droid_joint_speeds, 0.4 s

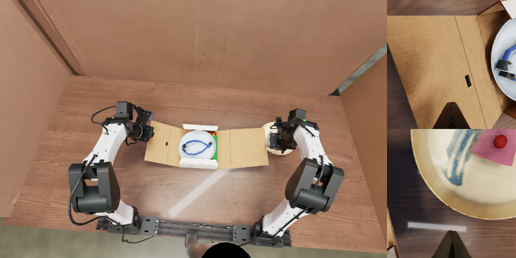R joints -14 112 83 -58 -4 -13, 375 -339 89, 10 0 -99, -3 -100 0, 0. L joints 8 98 68 -44 25 17, 368 226 125, 31 -41 -86, -28 -90 33, 0. Camera 17 28 932, 44 2 -90, 8 -100 2

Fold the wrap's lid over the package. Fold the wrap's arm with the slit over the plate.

[-0.30, 0.11, -0.10, 0.04, -0.71, -0.27, 1.00, 0.42, 0.32, 0.26, -0.41, 0.36, -0.03, 1.00]
